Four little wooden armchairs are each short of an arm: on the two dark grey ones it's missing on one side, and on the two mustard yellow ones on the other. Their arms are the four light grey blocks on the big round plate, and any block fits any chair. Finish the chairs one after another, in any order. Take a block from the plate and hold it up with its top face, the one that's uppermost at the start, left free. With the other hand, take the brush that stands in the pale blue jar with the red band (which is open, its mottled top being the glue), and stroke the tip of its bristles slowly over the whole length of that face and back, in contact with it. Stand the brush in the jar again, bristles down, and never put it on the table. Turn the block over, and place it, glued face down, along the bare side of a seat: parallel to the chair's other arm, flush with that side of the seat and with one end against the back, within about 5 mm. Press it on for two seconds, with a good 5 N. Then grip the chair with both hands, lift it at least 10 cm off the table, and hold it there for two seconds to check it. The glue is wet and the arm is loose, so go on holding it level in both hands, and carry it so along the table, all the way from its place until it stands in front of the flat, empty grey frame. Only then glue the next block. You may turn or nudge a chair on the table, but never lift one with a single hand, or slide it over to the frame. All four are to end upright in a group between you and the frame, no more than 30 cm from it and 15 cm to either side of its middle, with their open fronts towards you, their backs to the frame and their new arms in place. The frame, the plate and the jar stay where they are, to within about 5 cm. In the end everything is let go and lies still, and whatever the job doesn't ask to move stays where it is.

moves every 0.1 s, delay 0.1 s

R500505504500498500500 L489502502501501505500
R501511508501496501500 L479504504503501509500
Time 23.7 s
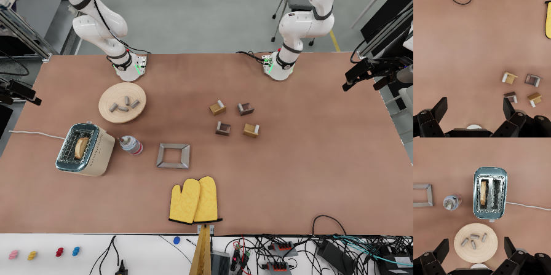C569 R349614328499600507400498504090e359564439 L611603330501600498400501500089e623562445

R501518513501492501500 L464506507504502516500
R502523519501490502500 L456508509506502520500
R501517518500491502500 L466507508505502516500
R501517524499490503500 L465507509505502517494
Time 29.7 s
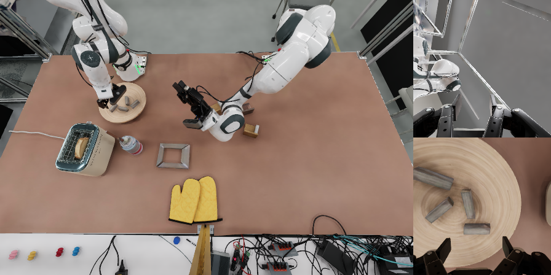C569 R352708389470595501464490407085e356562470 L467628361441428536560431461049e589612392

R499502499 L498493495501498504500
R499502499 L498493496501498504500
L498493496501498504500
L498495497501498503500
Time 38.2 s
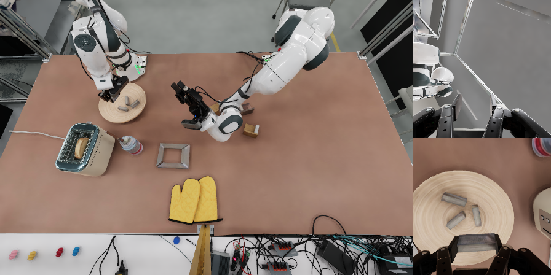C569 R367693388479598498462490408062e348566486 L466626360443426534564433461049e588613392

R520467488498502497490
R521465488498502497490
R523464488497502496490
R529461487497503495490
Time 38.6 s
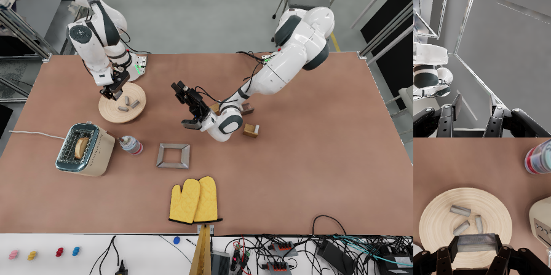C569 R375685386486599497461491409062e344568489 L466626360443426534564433461049e588613392

R521467489497502497490
R522465489497503498490
R524464488497503497490
R530460487497504496490
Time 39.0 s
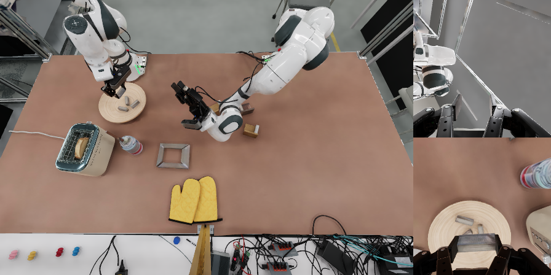C569 R383678384492600495460492409062e342568489 L466626360443426534564433461049e588613392

R522466489498504498490
R523466489498504498490
R526465489497505497490
R531461488497505496490
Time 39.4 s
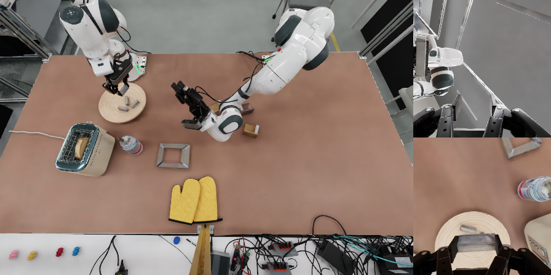C569 R392670382498600493460493409062e340569489 L466626360443426534564433461049e588613392

R523468489498505498490
R524466489498505497490
R526465488498505497490
R530462487497505496490
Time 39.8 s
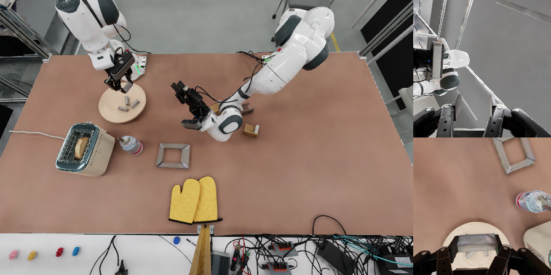C569 R400662380505599491458493409062e339569488 L466626360443426534564433461049e588613392

R523469489498505498490
R525469489498505498490
R527468488499505497490
R532465486499505496490
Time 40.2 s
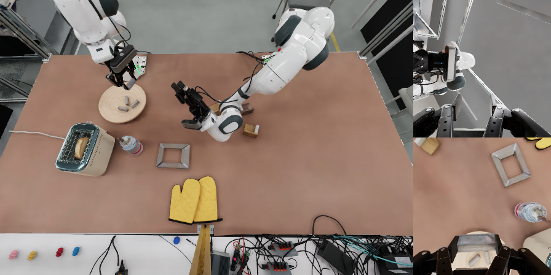C569 R409654379511599488457494410062e339569488 L466626360443426534564433461049e588613392

R525472487499505498490
R527472486499505498490
R530472484499505497490
R535468482499505496490
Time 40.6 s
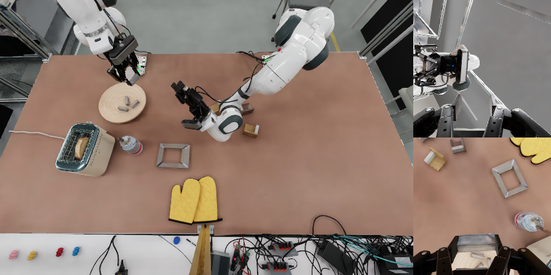C569 R416645378517597485455494411062e338569487 L466626360443426534564433461049e588613392

R529475482500505498490
R531475481500505498490
R534474480500505498490
R539470479499505496490
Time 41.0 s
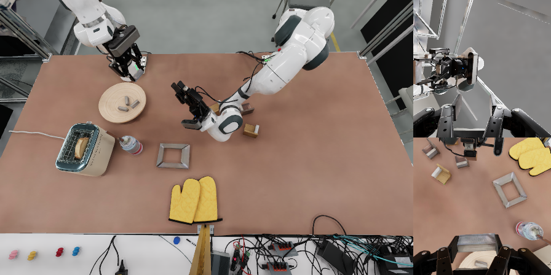C569 R424637377523596483454496411062e339568486 L466626360443426534564433461049e588613392

R532476480499505498490
R533476479499505497490
R535475478499505497490
R540470477499505495490
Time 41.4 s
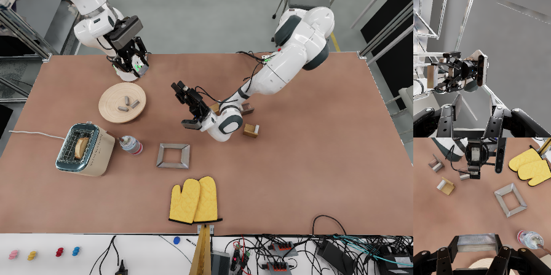C569 R432629375528594481453497412062e340567483 L466626360443426534564433461049e588613392

R533477479499505497490
R536477478499505497490
R539477478499505497490
R544473476499505495490
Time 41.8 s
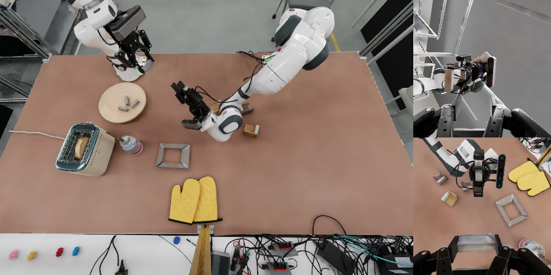C569 R440622373534592479452498412062e342565480 L466626360443426534564433461049e588613392

R536480478500504497490
R537491475500504498490
R537501474500504499490
R538506473500504499490
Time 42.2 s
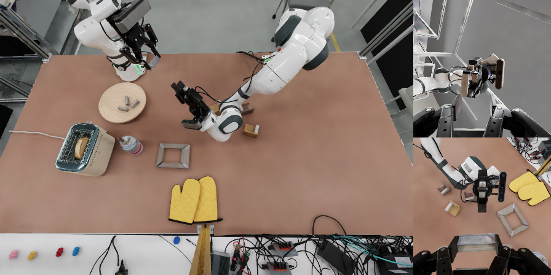C569 R449616371538590477451499413062e345564477 L466626360443426534564433461049e588613392

R537508474501504499490
R529506477501504499490
R524507478501504500490
R520507480501504501490
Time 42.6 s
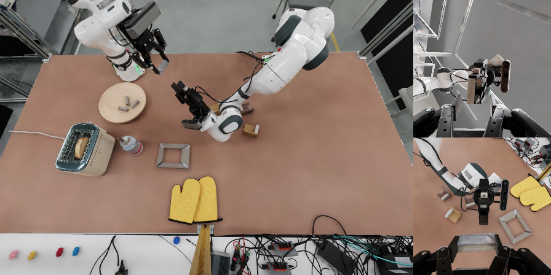C569 R456618367540589477451500413062e349563472 L466626360443426534564433461049e588613392

R518508482501504501490
R517508483501504501490
R517508483501503501490
R517508483501503501490
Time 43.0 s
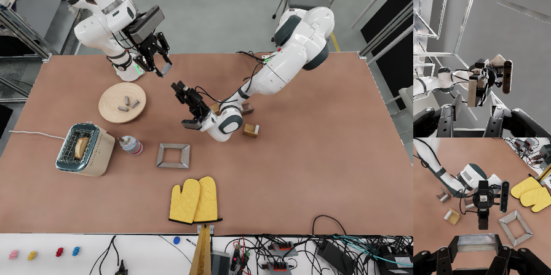C569 R458620366540589477450500413062e351562470 L466626360443426534564433461049e588613392

R517509483500503501490
R515507483500503501490
R514505484501503501490
R512504485501503501490
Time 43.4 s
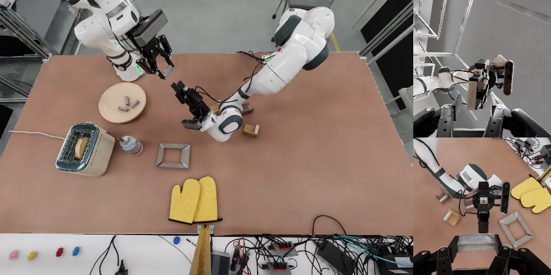C569 R460622365540589477450500413062e353562469 L466626360443426534564433461049e588613392

R511502486501503501490
R510502486501503501490
R510502486501503501490
R509502487501503501490
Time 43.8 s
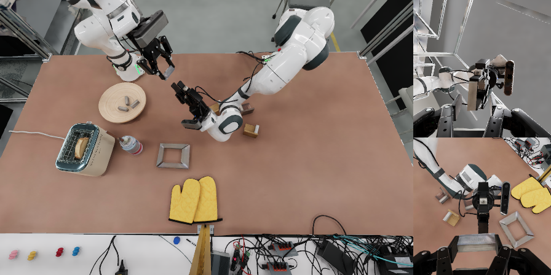C569 R461622364540589477450500413062e353562468 L466626360443426534564433461049e588613392

R507504490
R503503493
R499502496
R496500499
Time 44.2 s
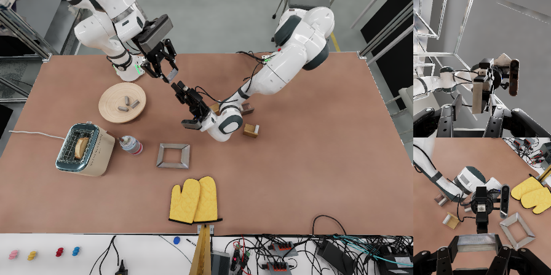C569 R464623362540589477448501414062e357561465 L466626360443426534564433461049e588613392

R495498501
R495498502
R495499502
R495499503
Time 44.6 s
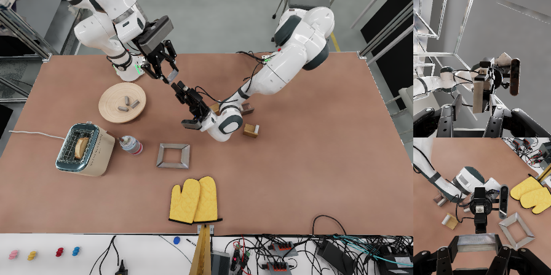C569 R464623361539589477448501415062e357561465 L466626360443426534564433461049e588613392

R495499503
R496499503
R496499503
R496500503
R496502503
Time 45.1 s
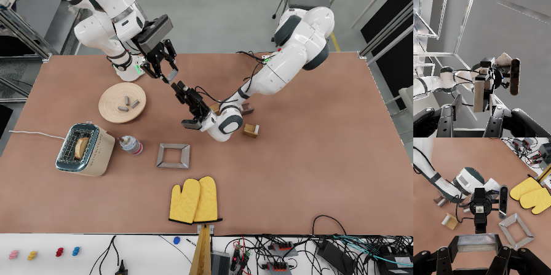C569 R464622361539589477448501415062e357561465 L466626360443426534564433461049e588613392

R496503502
R497503502
R498502501
hold
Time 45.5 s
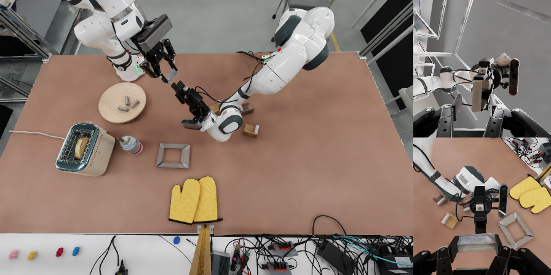C569 R463622361539589477448500415062e356561466 L466626360443426534564433461049e588613392

hold
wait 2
R504504496500501501490 L500500500500500500495
R507508494501502501490 L500500500500500500495
R510511492502502502490 L500500500500500500495
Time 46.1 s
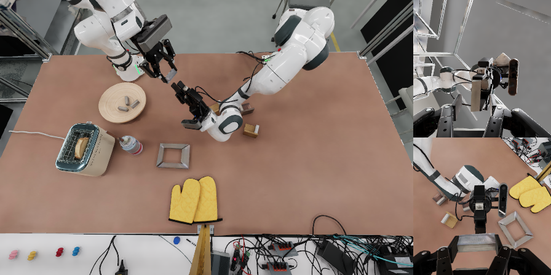C569 R463623362538589476447500415062e356561466 L466626360443426534564433461047e588613392

R511511492
R512512490
R513511488502501502490
R514510487
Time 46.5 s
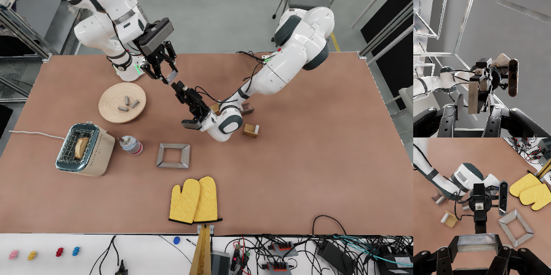C569 R463625362537590477446501416062e357561465 L466626360443426534564433461044e588613392

R516509486502501501490
R517508485502501501490
R517507484
R516505486
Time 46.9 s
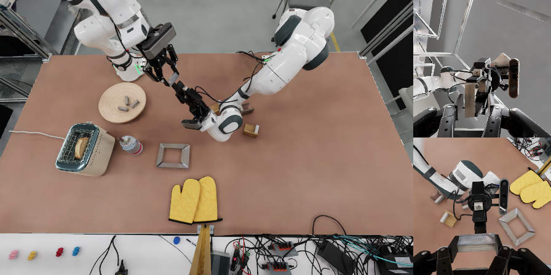C569 R464627361536591478445501416062e359561464 L466626360443426534564433461044e588613392

R514503487
R513502488
R512501489
R511501489
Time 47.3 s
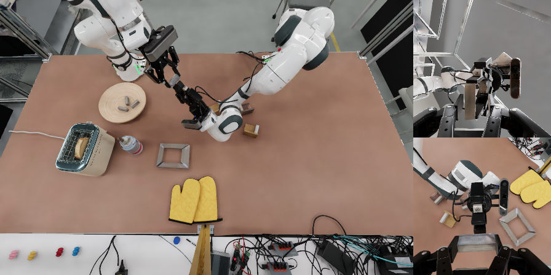C569 R465628360535591478445502417062e360561462 L466626360443426534564433461044e588613392

R511501490
R510502490
R508502493
R505501496
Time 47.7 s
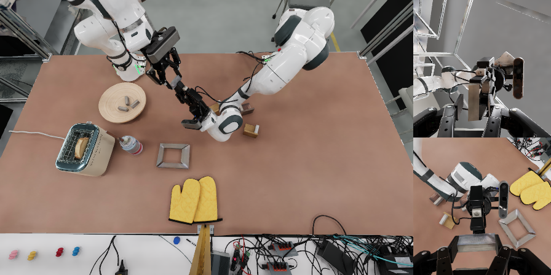C569 R467628358535591478445502417062e361561460 L466626360443426534564433461044e588613392

R502500499
R500498501
R498498503
R498498503
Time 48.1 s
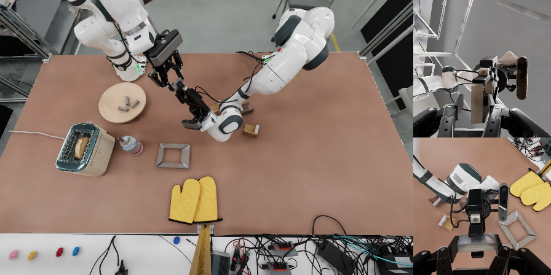C569 R468629357535591479445502417062e363561459 L466626360443426534564433461044e588613392

R497499503
R497499503
R497499503
R497499503
R497499503
R497499503
R497499503
R498500503
R498502503
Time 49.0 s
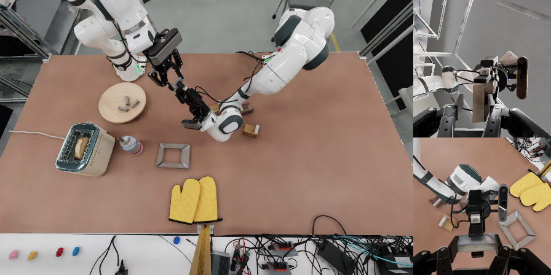C569 R468628357535591478445502417062e363561459 L466626360443426534564433461044e588613392

R498502503
R499502502
hold
hold
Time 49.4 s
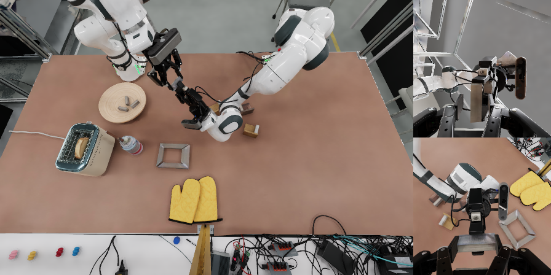C569 R467628357535591479445502417062e363561459 L466626360443426534564433461044e588613392

L500500500500500500460
L500500500500500500460
L500500500500500500460
L500500500500500500472
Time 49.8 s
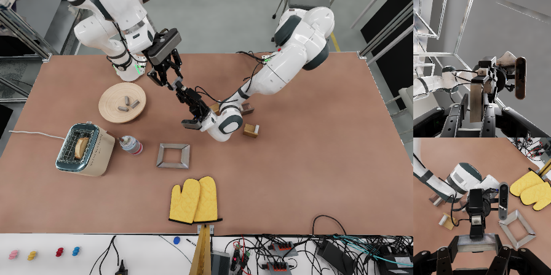C569 R467629358535591479445502417062e362561459 L466626360443426534564433461023e588613392

L500500500500500500482
L500500500500500500482
L500500500500500500482
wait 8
R501500500500500500521
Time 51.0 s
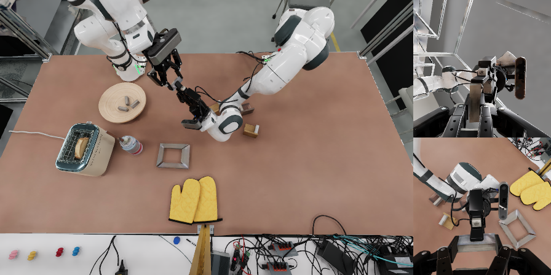C569 R467629358535591479445502417062e362561459 L466626360443426534564433461017e588613392

R501500500500500500521
R501500500500500500521
R501500500500500500514
hold
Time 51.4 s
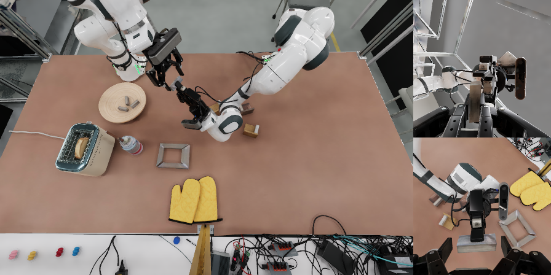C569 R468628358535591479445502417082e362561460 L466626360443426534564433461017e588613392

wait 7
R495489502
R491478505
R477463506502503500500
R464453507503506500500
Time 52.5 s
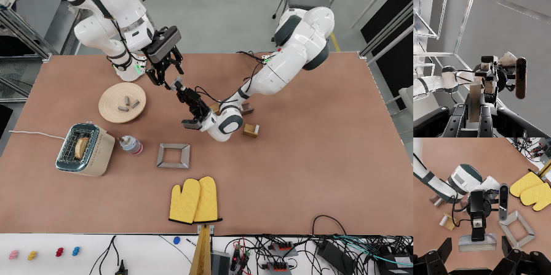C569 R467626358535591479445502417082e362561460 L466626360443426534564433461017e588613392

R453467500504510500495
R449486494505513500495
R450505489507515501495
R452519487508516501500
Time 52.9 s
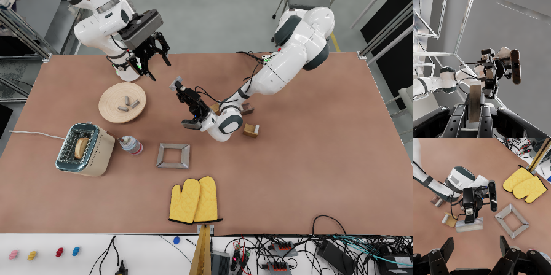C569 R455615358534592479437506423077e357561465 L466626360443426534564433461017e588613392

R453525486508516501500
R454526487507516500500
R454524489507516500492
R454522490507516499492
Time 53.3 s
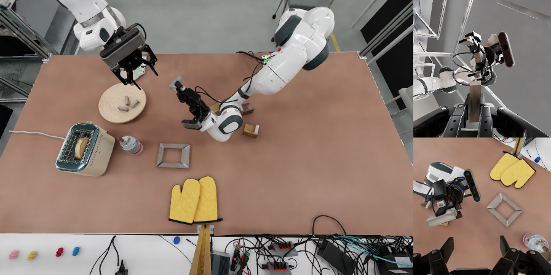C569 R442621352530593480425511435077e356561466 L466626360443426534564433461017e588613392

R454521490507516499493
R454521490507516499500
R454521491508516499500
R455521491508516498500
